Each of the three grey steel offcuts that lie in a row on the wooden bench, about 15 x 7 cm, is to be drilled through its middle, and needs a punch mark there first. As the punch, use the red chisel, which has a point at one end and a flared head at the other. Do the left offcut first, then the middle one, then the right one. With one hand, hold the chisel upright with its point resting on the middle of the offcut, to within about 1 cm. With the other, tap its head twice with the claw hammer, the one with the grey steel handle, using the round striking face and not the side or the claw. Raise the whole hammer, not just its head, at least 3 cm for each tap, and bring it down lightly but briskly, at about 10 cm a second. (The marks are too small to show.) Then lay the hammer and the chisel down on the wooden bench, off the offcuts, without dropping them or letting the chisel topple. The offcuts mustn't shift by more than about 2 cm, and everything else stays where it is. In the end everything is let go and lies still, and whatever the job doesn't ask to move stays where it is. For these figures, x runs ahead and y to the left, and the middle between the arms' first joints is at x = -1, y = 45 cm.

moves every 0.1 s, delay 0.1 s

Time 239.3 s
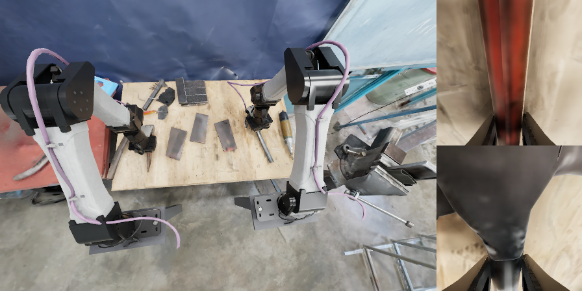C572 R557684331518598489593487535024 L432686301501599487600499501019

R519500503503499489490 L500499498
R517499502502499490490
R514498501501499492490 L501499499
R511498500500500494490
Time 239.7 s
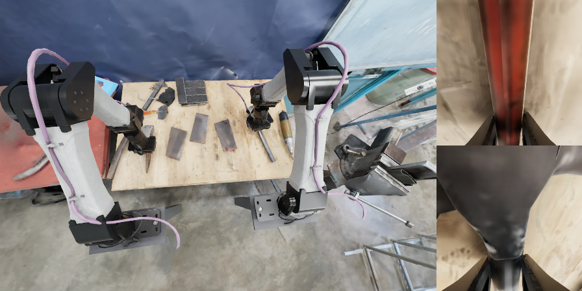C572 R560685332523597492592481535024 L431686300499599486600501501019

R508497500500500496490
R505496499 L501499499
R504497499 L501499499
R504497499
R504497499
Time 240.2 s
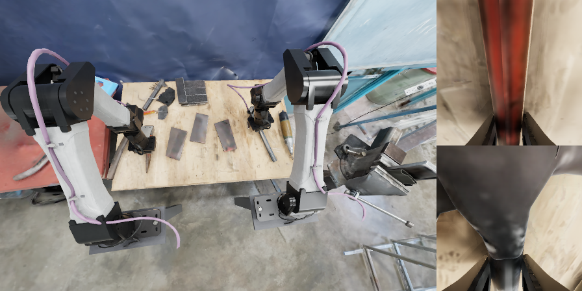C572 R561685333526596493591478535024 L431686300499599486600501501019

R503497500
R500497500
R497497500
R496497500
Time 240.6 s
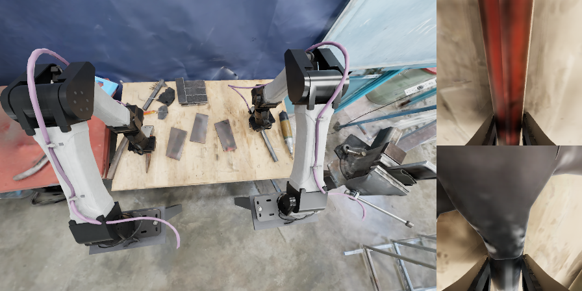C572 R563685333528596494591476534024 L431686300499599486600501501019

R496497500
R496498500499499501523 L500499499499500499530
R497498500499499501523 L500499499499500500530
R497498500499500501520 L500499500500500500524
R495499502 L499500506
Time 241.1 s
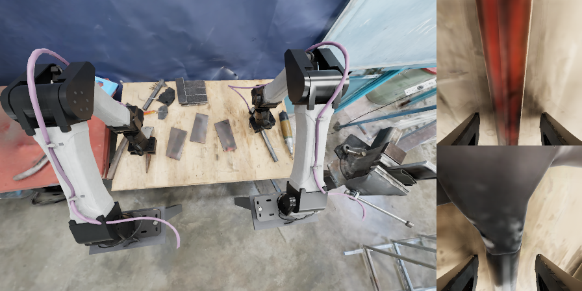C572 R564684332530595492590475534045 L432686298500599483600500501048

R495499504501500503500 L499500508503500500500
R495499504501500503500 L499500508503500500500
R495492504501500503500 L499492507503500500500
R496484502 L499484507503500500500
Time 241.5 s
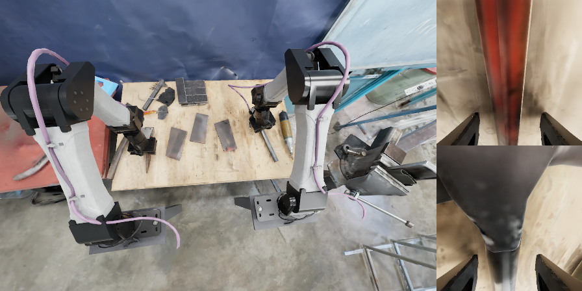C572 R564684332529595492591475534045 L432686298500598483600500501048

R497473501500500502505 L499471506503500500505
R498465498500500501505 L499461503502500500505
R499462492498500501520 L500455499500500500519
R499462487496500500518 L501454494498500500517
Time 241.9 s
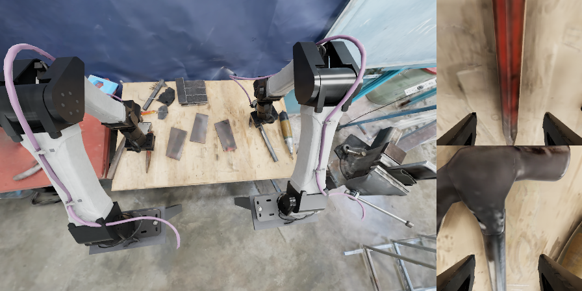C572 R563674336528596496591475533054 L431677302499599488600501501056

R499462486495500500528 L501455491497500499526
R500463485495500500519 L501455488496500499517
R500467484495500500514 L502461487495500499513
R500472484495500500505 L502465486495500499505
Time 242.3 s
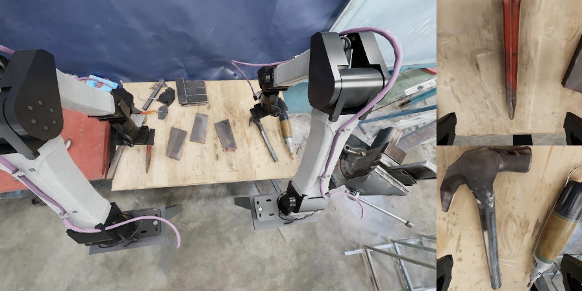C572 R563659337528596497591475533086 L431663303499599490600501501086

R500486485494500500500 L502479487495500499500
R500497485494500500500 L501488490496500499500
R500504488495500500500 L501495493
R499505492497500501500 L501497496
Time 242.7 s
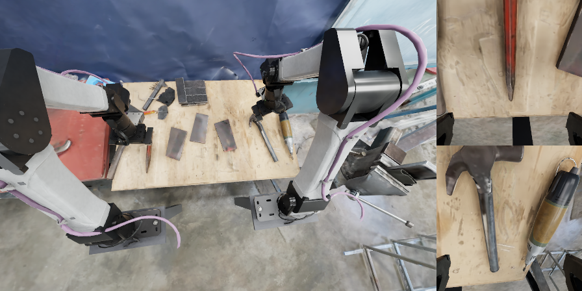C572 R563653335528596495591475533089 L431657301499599486600501501089

R499505494 L500497498
R499505494 L500497499
R499505494 L500497500
R500505494 L500497500
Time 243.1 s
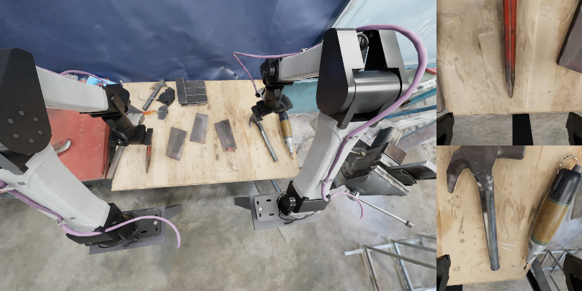C572 R563653334527596494591476534089 L431656300500599485600501501089

R500504496 L501498501
R500503499
R500503500
R500502500
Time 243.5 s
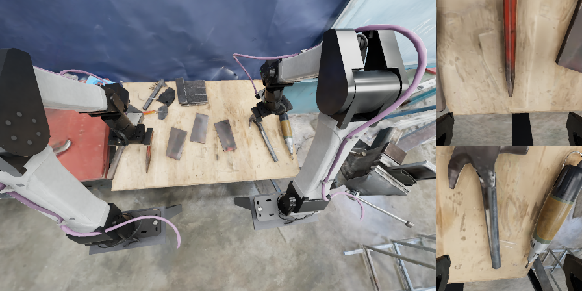C572 R562653333527596493591477534089 L431656300500599485600500501089

R500502500
R500502500
R500502500
R500502500
R500502500
R500502499
R500502499
R500502499
R500502499
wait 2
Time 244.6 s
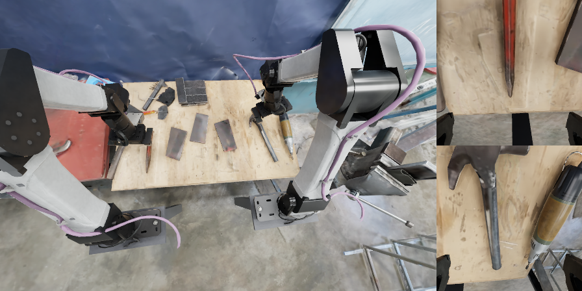C572 R562654333527596493591477534089 L431656300500599485600500501089

hold
hold
hold
hold
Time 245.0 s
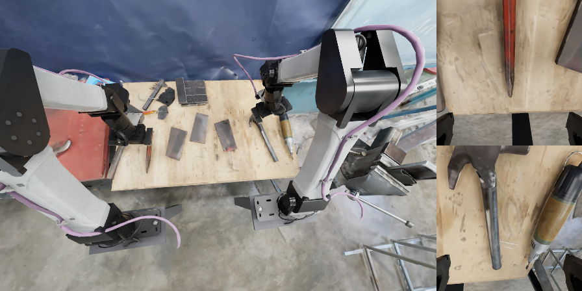C572 R562654333527596493591477534089 L431656300500599485600500501089

hold
hold
hold
hold
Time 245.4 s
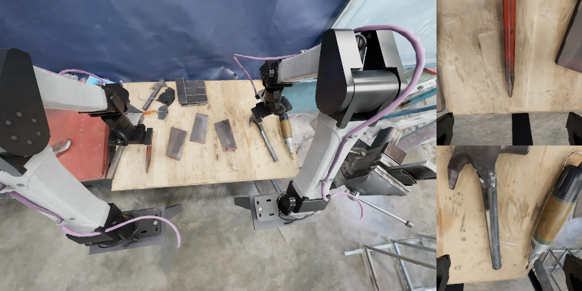C572 R562654333527596493591477534089 L431656300500599485600500501089

hold
hold
hold
hold
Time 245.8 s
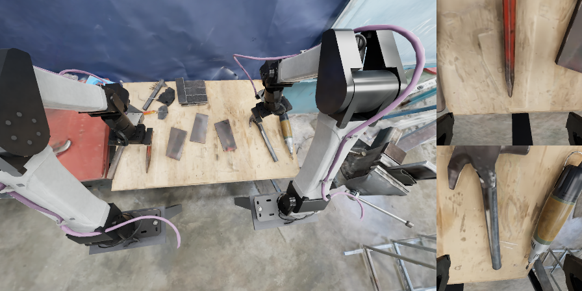C572 R562654333527596493591477534089 L431656300500599485600500501089

done
